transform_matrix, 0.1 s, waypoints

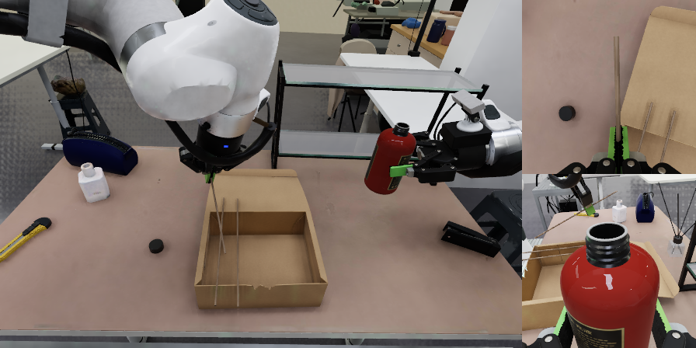R 421 -261 221, 8 96 -26, 100 -8 0, 70. L 397 107 187, 29 24 -93, 32 -94 -15, 3. Camera -54 20 554, 78 -3 -62, 0 -100 4
right matrix: 0.025 0.996 0.081 0.421 0.259 -0.085 0.962 -0.261 0.965 -0.003 -0.261 0.221; gripper: 0.070
left matrix: 0.903 0.316 0.292 0.397 0.250 -0.938 0.242 0.107 0.351 -0.145 -0.925 0.187; gripper: 0.003

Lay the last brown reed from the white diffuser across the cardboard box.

right matrix: 0.025 0.996 0.083 0.421 0.261 -0.086 0.961 -0.262 0.965 -0.003 -0.262 0.221; gripper: 0.029
left matrix: 0.980 0.150 0.131 0.367 0.139 -0.986 0.092 0.020 0.143 -0.072 -0.987 0.159; gripper: 0.000
